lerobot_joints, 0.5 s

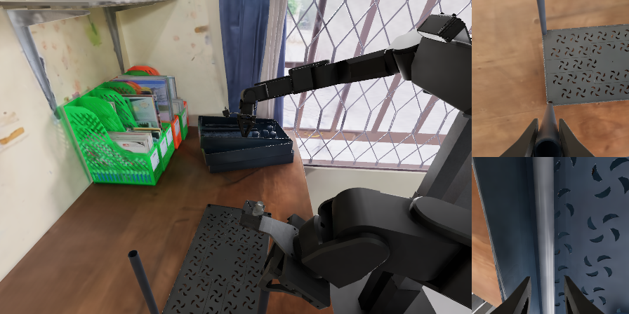R joints -54 48 64 -56 -89 15 71, 511 -363 143, 5 37 -93, 26 -90 -35, 27. L joints 42 -74 -45 110 76 19 -60, 435 394 313, 53 -9 -84, -19 -98 -1, 17. Camera 462 603 663, 8 -83 -55, -100 -9 0
{"right_j1.pos": -54.2, "right_j2.pos": 48.4, "right_j3.pos": 64.2, "right_j4.pos": -56.3, "right_j5.pos": -89.3, "right_j6.pos": 14.9, "right_j7.pos": 70.9, "right_grip.pos": 27, "left_j1.pos": 42.2, "left_j2.pos": -73.7, "left_j3.pos": -45.0, "left_j4.pos": 109.6, "left_j5.pos": 76.5, "left_j6.pos": 18.9, "left_j7.pos": -60.1, "left_grip.pos": 17}

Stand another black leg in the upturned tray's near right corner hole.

{"right_j1.pos": -53.5, "right_j2.pos": 48.0, "right_j3.pos": 64.4, "right_j4.pos": -56.3, "right_j5.pos": -88.9, "right_j6.pos": 14.9, "right_j7.pos": 70.9, "right_grip.pos": 28, "left_j1.pos": 42.2, "left_j2.pos": -73.7, "left_j3.pos": -45.0, "left_j4.pos": 109.6, "left_j5.pos": 76.6, "left_j6.pos": 18.9, "left_j7.pos": -60.0, "left_grip.pos": 0}
